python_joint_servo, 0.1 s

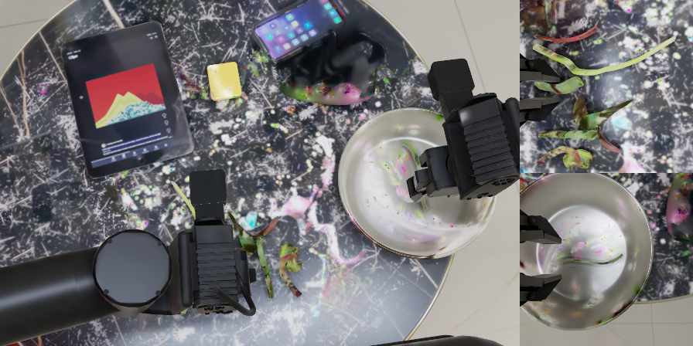R joints -68 -59 103 -101 -135 35 -51, 345 -258 76, 1 1 -100, 2 -100 -1, 41. L joints -45 35 -94 -107 130 12 74, 253 57 30, -1 0 -100, -3 -100 1, 21. Camera 157 17 892, 28 -4 -96, -12 -99 0
right.servo_j([-1.186, -1.035, 1.803, -1.766, -2.359, 0.608, -0.898])
right.gripper.move(0.041)
left.servo_j([-0.787, 0.617, -1.648, -1.860, 2.269, 0.203, 1.288])
left.gripper.move(0.021)

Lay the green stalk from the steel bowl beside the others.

right.servo_j([-1.167, -0.996, 1.814, -1.704, -2.339, 0.609, -0.869])
right.gripper.move(0.025)
left.servo_j([-0.809, 0.654, -1.635, -1.923, 2.287, 0.215, 1.318])
